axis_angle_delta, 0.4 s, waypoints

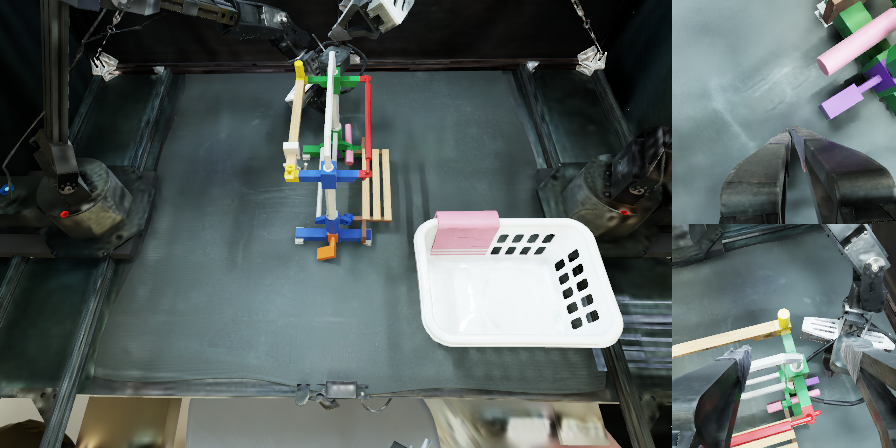R 146 1 316, 20 77 -61, 97 -24 0, 59. L 240 19 24, -29 -51 -81, -87 49 0, 0. Camera -399 -5 674, 50 2 -87, 1 -100 -2

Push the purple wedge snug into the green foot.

right position: 0.0 0.0 0.0; rotation: 0.15 0.84 -0.52 0.1; gripper: 6.0
left position: -0.3 0.0 -0.5; rotation: 0.81 -0.47 -0.34 1.0
